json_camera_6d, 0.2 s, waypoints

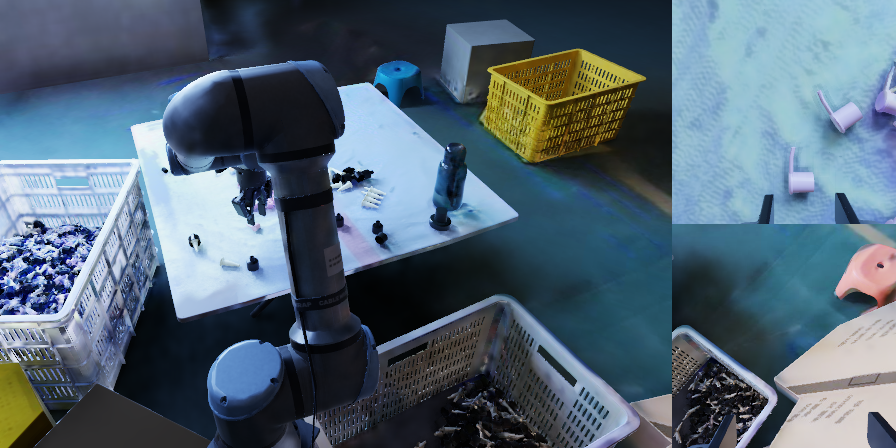R 628 48 706, 20 41 89, 90 27 -33, 88. L -207 -19 1385, 0 78 63, 54 -53 66, 44. Camera 901, 0 -78 -63
{"right": {"position": [0.628, 0.048, 0.706], "rotation": [0.380, -0.869, 0.315, 0.902, 0.273, -0.335], "gripper": 0.088}, "left": {"position": [-0.207, -0.019, 1.385], "rotation": [-0.842, -0.338, 0.420, 0.540, -0.526, 0.657], "gripper": 0.044}}

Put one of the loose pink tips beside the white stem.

{"right": {"position": [0.628, 0.048, 0.706], "rotation": [0.380, -0.869, 0.315, 0.902, 0.273, -0.335], "gripper": 0.088}, "left": {"position": [-0.213, -0.001, 1.404], "rotation": [-0.844, -0.337, 0.418, 0.537, -0.528, 0.658], "gripper": 0.045}}
